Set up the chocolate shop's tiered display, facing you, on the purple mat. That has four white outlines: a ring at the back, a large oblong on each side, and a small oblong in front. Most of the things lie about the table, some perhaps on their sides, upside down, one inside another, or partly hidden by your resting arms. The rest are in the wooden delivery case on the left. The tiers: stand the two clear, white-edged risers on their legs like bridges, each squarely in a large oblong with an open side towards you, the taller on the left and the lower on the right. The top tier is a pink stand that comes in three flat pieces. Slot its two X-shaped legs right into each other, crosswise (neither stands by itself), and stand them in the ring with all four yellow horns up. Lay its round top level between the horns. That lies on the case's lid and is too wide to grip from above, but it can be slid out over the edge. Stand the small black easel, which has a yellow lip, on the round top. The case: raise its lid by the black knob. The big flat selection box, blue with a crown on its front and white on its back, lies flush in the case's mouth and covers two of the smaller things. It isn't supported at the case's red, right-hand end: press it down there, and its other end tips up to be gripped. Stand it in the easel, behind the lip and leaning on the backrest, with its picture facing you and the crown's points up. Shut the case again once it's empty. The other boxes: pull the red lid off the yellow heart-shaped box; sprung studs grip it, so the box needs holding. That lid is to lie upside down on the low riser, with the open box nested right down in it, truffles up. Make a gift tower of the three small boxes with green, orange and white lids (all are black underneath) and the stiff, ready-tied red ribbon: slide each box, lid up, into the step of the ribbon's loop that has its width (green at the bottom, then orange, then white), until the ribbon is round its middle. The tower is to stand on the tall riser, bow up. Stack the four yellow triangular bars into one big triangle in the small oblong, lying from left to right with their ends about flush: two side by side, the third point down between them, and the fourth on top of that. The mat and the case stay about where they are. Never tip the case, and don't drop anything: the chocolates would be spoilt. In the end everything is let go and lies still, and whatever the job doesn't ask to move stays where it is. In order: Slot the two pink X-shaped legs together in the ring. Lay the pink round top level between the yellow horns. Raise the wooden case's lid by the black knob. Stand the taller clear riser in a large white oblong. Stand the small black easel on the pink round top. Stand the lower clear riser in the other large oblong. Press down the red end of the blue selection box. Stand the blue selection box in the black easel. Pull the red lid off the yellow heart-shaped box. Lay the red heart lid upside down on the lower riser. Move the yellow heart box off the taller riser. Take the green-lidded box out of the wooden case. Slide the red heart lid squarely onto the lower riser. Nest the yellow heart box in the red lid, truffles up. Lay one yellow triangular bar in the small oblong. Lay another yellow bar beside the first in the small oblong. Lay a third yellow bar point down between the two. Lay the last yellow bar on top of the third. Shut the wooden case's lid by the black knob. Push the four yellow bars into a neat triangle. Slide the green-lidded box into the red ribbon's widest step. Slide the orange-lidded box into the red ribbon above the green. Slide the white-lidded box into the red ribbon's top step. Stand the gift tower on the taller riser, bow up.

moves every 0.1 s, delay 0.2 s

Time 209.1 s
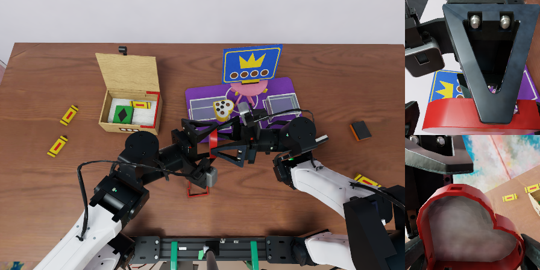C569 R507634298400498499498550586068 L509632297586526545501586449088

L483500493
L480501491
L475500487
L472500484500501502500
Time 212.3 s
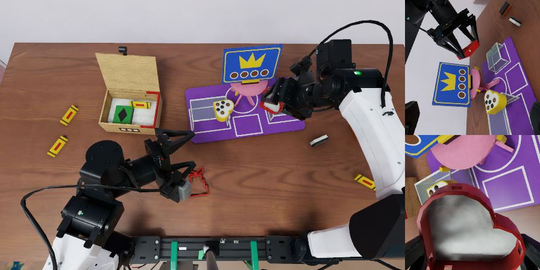C569 R551648331458586529584549476068 L496629290586526545501586449088

R533522526486518485490
R534522526486518484490
R534523525486518484490
R533522524487518484490
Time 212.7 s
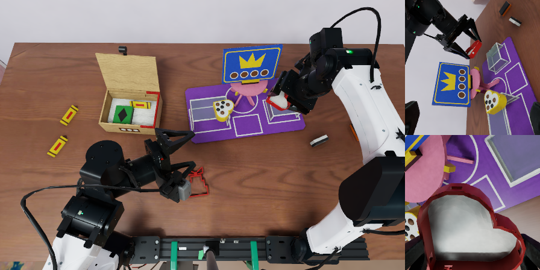C569 R558655338474595518584531456068 L496629290586526545501586449088

R526516518492513488490
R523514516493512489490
R522511514493511490490
R521513515493510491490
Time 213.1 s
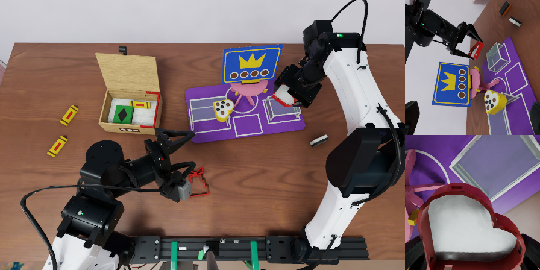C569 R566662344489599508579514441068 L496629290586526545501586449088

R519515512493509491490
R515512509495506493490
R511511507498504495490
R508511505499502497490
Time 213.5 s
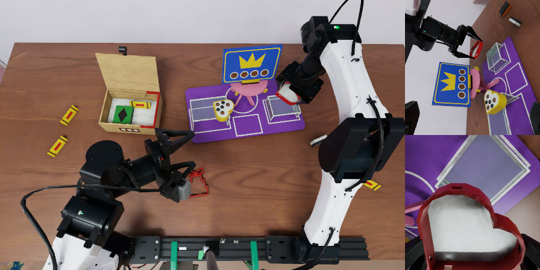C569 R570664347496600501575504433068 L496629290586526545501586449088

R507513502498502497490
R507516502498501498490
R507519500497501498490
R506517498496501498490
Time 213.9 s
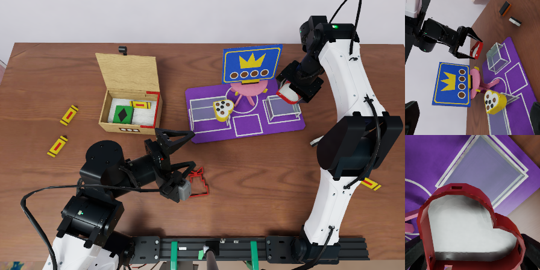C569 R570665348498600502573503432068 L496629290586526545501586449088

R506514498497501498490
R506512499497501498490
R506511498497501498490
R506509499497501498490
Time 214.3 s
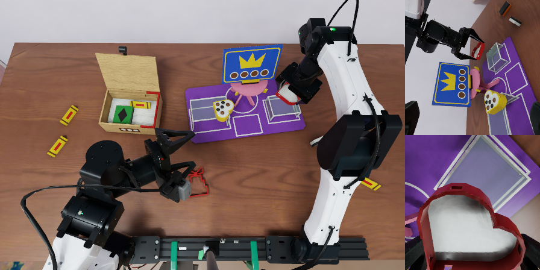C569 R571667348498600502573503432068 L496629290586526545501586449088

R506509499497501498490
R505509499497501498490
R504507499
R502503500
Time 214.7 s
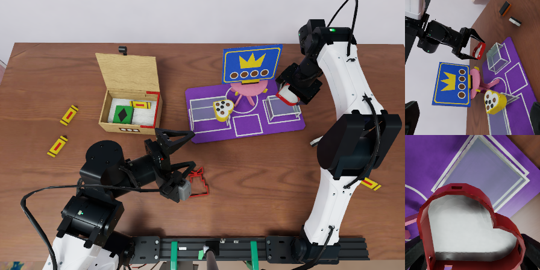C569 R571669348499600501573501432068 L496629290586526545501586449088

hold
R500498502
R500497502
R500497502
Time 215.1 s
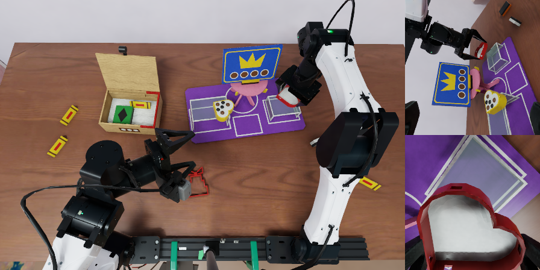C569 R572670348500600499573499431068 L496629290586526545501586449088

R499498502
R499499501
hold
hold
R500507501501500500490
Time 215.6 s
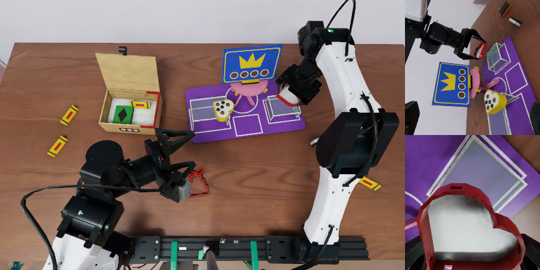C569 R572670348500600499573500431068 L496629290586526545501586449088

R501514502503500500490
R501522499
R501523493
R500513494
R500510495
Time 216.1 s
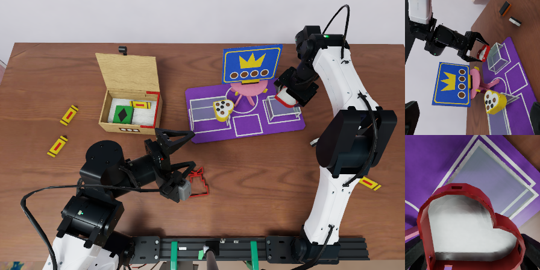C569 R572676349500600501572501431068 L496629290586526545501586449088

R500510496
R500510495
R500510494
R500510494
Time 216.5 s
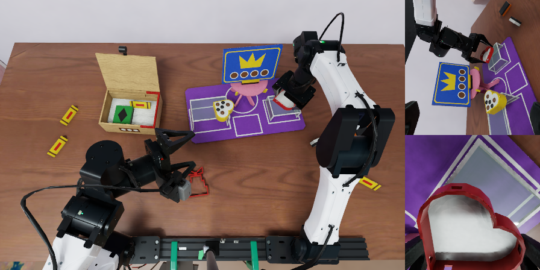C569 R572680350500600502572501431068 L496629290586526545501586449088

R500510495
R500510495
R500510494
R500508493
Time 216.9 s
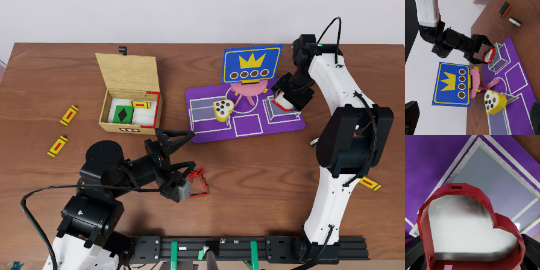C569 R572682350500600502572502431068 L496629290586526545501586449088

R500506494
R500505495
R500505495
R500503495
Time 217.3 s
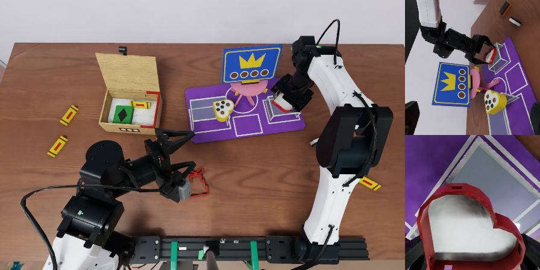C569 R572683349500600502572501431068 L496629290586526545501586449088

R500500497
hold
hold
hold
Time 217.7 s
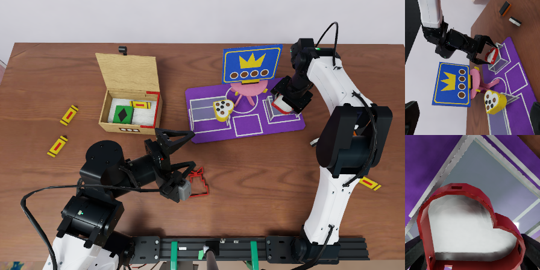C569 R572685348500600501572501431068 L496629290586526545501586449088

hold
hold
R500499499499500500517
R500499500499500500517
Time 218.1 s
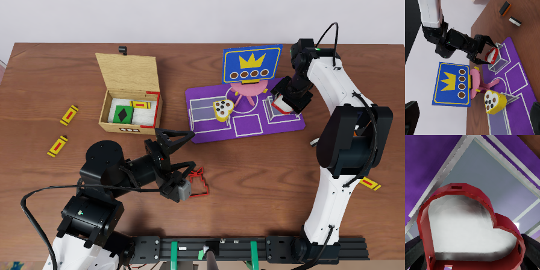C569 R572685348500600501572501431068 L496629290586526545501586449088

R500499501500500500514
R500499502
R500499502
R500499502
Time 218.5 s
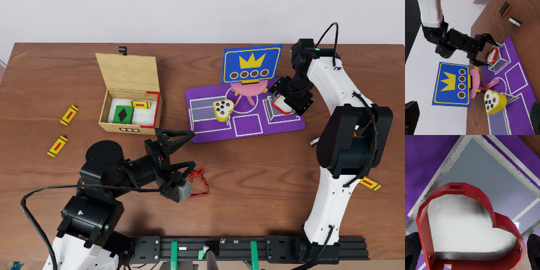C569 R572685348500600501572501431084 L496629290586526545501586449088

R500499502 L492500506495493499500
R500499502 L484500513490487498500
R500493501 L477499519486482497500
R500487501 L474494523486480495500
R501479502 L474488524487479495500
R501473504503500500500 L474484525488479495500
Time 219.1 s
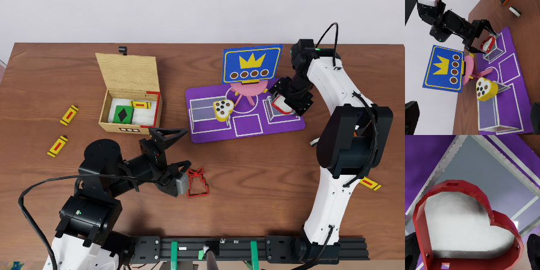C569 R572685347500600499572500431084 L491632293580531551508579439088

R502465500504500500500 L474485525487479495500
R503458497505500500500 L473486525487478495500
R502453493506499500500 L473486525488478495500
R501451492507499500500 L472486525488478495500
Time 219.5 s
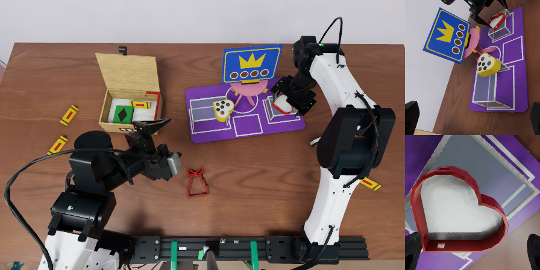C569 R573680345500600496572497431084 L483633300569539561524567430088

R490452494510491499500 L472485525488478495500
R480456496512484499500 L472485525488478495500
R472467495512477499500 L472487524489478495500
R465478492510473499500 L472489524489478496500
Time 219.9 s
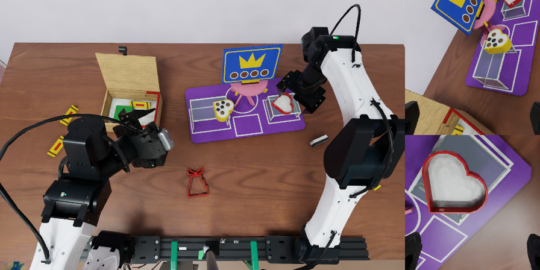C569 R573667342500600501573501432084 L476633306557548567542553426088

R465490492509472498500 L472495524488478496500
R467496491509472498500 L471500525488478496500
R468497491509472498500 L471509524489478496500
R468495491509472498500 L471515523489478496500
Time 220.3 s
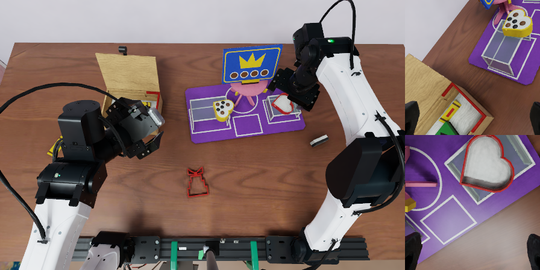C569 R563660340500599513587507452084 L468635313544558568559539429088

R477495493507479499500 L479508517493484497500
R477495493507479499500 L479510518494484497500
R475496493508479499500 L478512521494483497500
R475496493507481499500 L480511519494485498500
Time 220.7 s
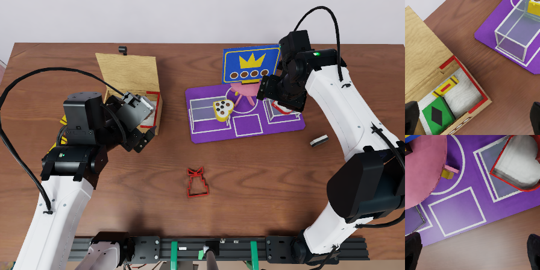C569 R555660339497598521596508473084 L461643317532568566573527437088

R473496492507479499500 L479515519493485498500
R472496492508478500500 L477515521493484498500
R476497492506481500500 L480510520495486498500
R474496491507479500500 L479511521494485498500
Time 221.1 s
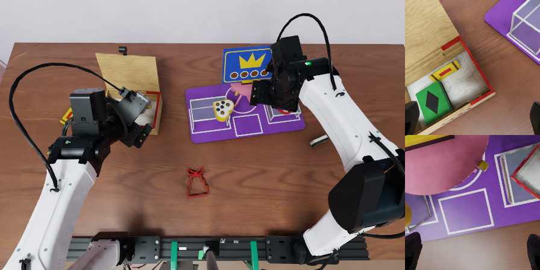C569 R548660338495596528599508491084 L457652321525575562582518445088

R472496492508478500500 L477511524494483498500
R474496491506480500500 L480508522496485499500
R472496491507479500500 L478512522495484499500
R471497491508477500500 L477514524494483498500
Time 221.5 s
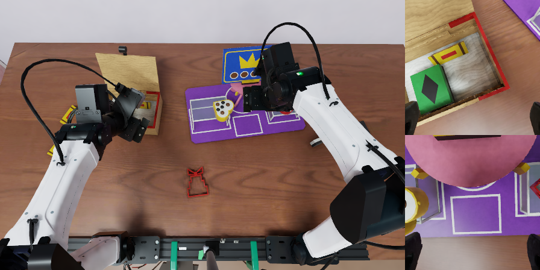C569 R542660337491594533599506509084 L451661325518582555589510456088

R474497490506480500500 L478510523496486499500
R473497490507479500500 L478514523494485499500
R472496491508478501500 L477513525494484499500
R474496490507480500500 L479511523495486499500
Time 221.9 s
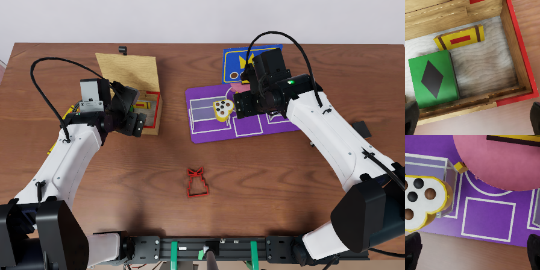C569 R535660335486592537596504527084 L446669329512587548595505469088

R475496490506481500500 L480512518495486499500
R477497491506482501500 L482510516495488499500
R479497491505484501500 L483508517496489499500
R481497490504485501500 L484507515496490500500
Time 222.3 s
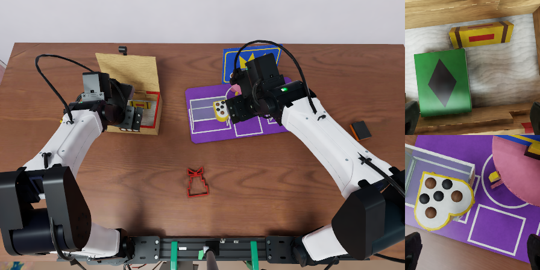C569 R529660334480589541590501543084 L442676333507591541598501481088

R482496492504487501500 L486504514497491500500
R486496493503490501500 L489499512499494501500
R488499494502492501500 L491499511501496501500
R489502496502494502500 L493500511502497501500
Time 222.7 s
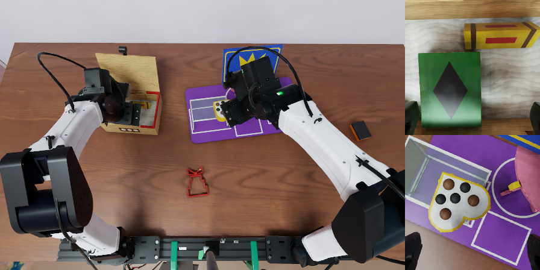C569 R526660333476588541585499552084 L439681336506593536599498490088

R489505497502495502500 L493502512
R489507497500495502500 L493503512
R489509497500495501500 L494503512
R489509497499496501500 L494501511
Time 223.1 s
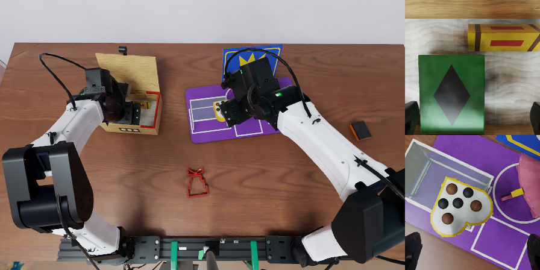C569 R525660334475587543584498554084 L439683337505593536600498492088

R490510496499496501500 L494499509
R492511495498496501500 L494497509
R493511495498496500500 L494496509
R493511494497496500500 L494496509
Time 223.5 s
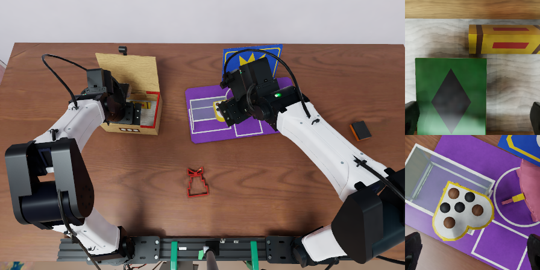C569 R524659335474586544584497554084 L439684337505593535600498492088

R493511494498496500500 L494496509
R493510495498497500500 L495496508
R495506496 L496495506
R498502499 L498497504
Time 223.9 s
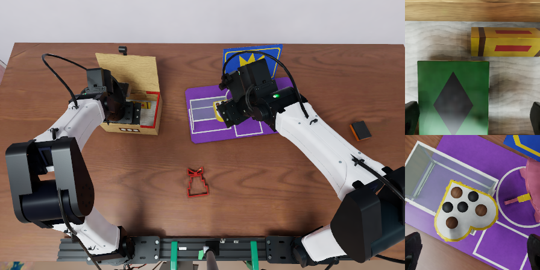C569 R523661334474587543583498555084 L438684338504593536600498492088

R500500500 L499499502
R500500500
hold
hold
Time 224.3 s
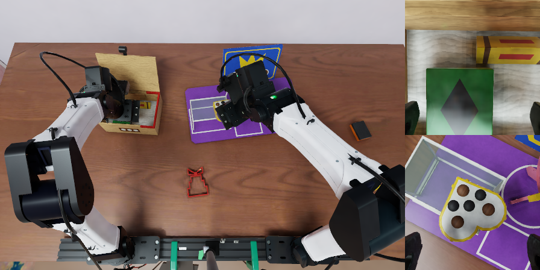C569 R522662333473587541582499557084 L438683340504593537600499493088

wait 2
R499505503 L498502503
R497509505 L495504506
R496514505 L496509508
R496516504 L498512508
R497511502 L501510504
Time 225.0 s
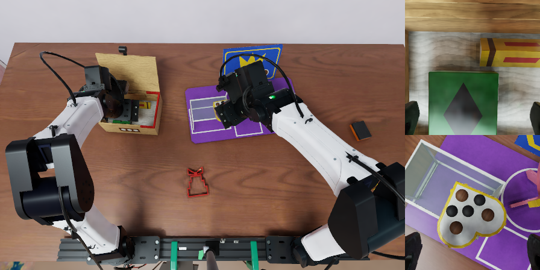C569 R521664335472586542582498557084 L436684341503593537600499494088

R497509503 L502509503
R497508503 L502507504
R497508503 L502509503
R499507502 L502507502
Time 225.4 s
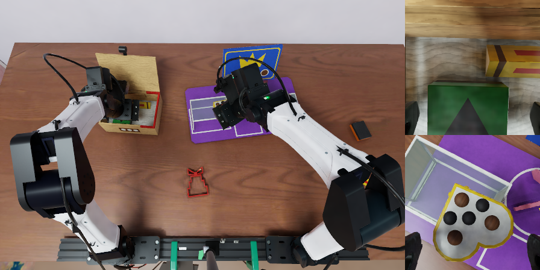C569 R520667336472587542582498557084 L436688343503593537600499494088

R499507503 L502507501
R498507503 L501506499
R498509503 L501506499
R498507503 L501505499
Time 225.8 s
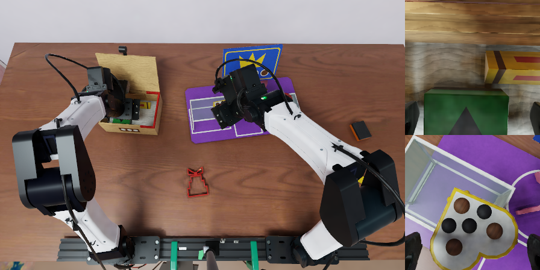C569 R519669337472587542582498558084 L436689344504592538600499494088

R500504502 L501505498
R500502501 L501505498
L500504498
L500503498
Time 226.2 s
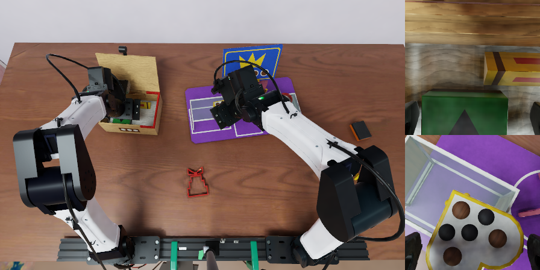C569 R519671337472587541582499558084 L436689344504592538600498494088

L500502498
L499502498
L499501498
L500501498
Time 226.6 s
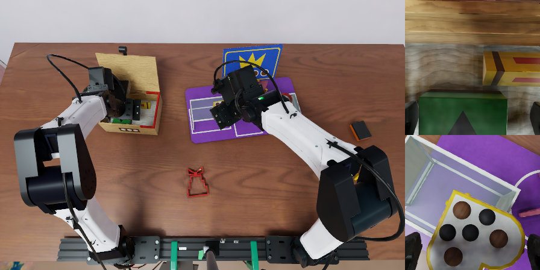C569 R519672337472587541582499558084 L437690344504592538600498494088

L500501498
L499501498
L499501498
L500501498
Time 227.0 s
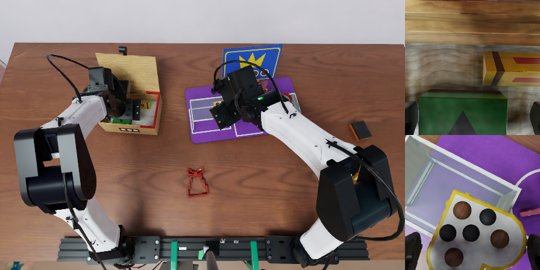C569 R519672337473587541582499557084 L437690344504592538600498493088

L500501498
L500501498
L499501498
R500498501500500501460 L499501498499501500460
R500499501500500501460 L500501498499500500460
R500499501500500501460 L501500499500500499460
R500498501500500501460 L503499500500499498460
R500499501500500500460 L503499499500499498460
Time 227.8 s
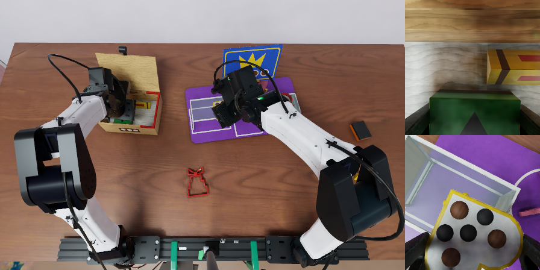C569 R519672337473587541582499557069 L436690344503593537600500492058

L503499500500499498460
R499490499 L502494500
R498482497 L502489501
R495468495 L502481503
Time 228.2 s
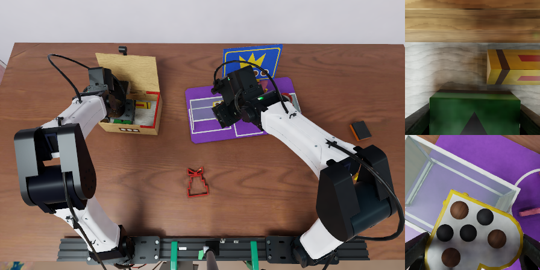C569 R519672337473587541582499557069 L436690344503593537600500492058

R492454494503500502490 L502473505
R491456499505499503490 L501464506
R493463502506500503490 L501458506503500500490
R496472502506500503490 L501459506505500500490
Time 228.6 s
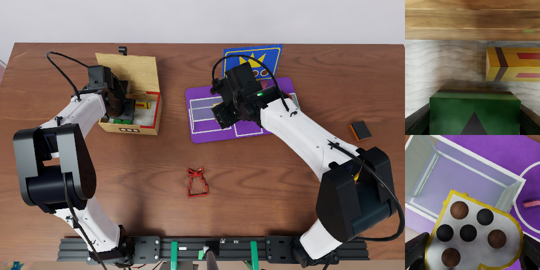C569 R518669335474590536582500557069 L436689343503594535600500493058

R498479500504500502490 L501458506506500500490
R498480499504500502490 L501459506506500500490
R498480499504500502490 L501460506506500500490
R498482500504500502490 L501461506506500500490
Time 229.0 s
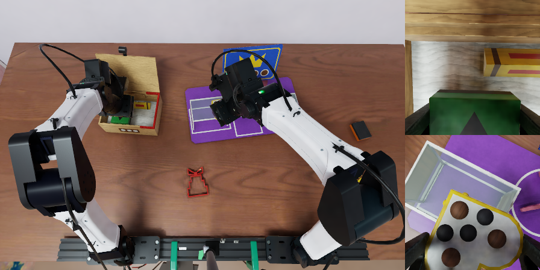C569 R517665335473589538582500557069 L436683343503594533600499493058

R499487500 L501463506506500500490
R500494501 L501464507507500500490
L500463511508500501490
L500461511508500501490
